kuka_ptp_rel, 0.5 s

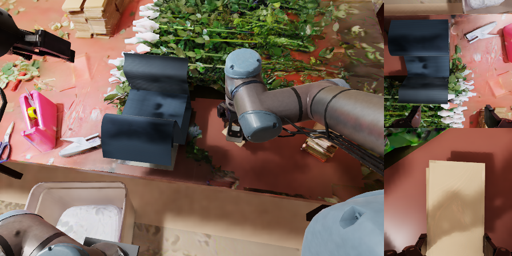R joints 109 -72 115 -131 -91 -126, 443 -18 50, -2 -2 -100, -57 -82 3, 77. L joints 72 -126 112 -103 -82 -14, 375 360 429, 48 -1 -88, 2 100 0, 87. Camera 71 2 757, 46 16 -87, 16 -98 -9

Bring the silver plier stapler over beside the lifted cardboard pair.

R: PTP_REL {A1 -0.10, A2 -1.78, A3 -2.20, A4 5.77, A5 -0.45, A6 9.38}
R: GRIP(60.4)
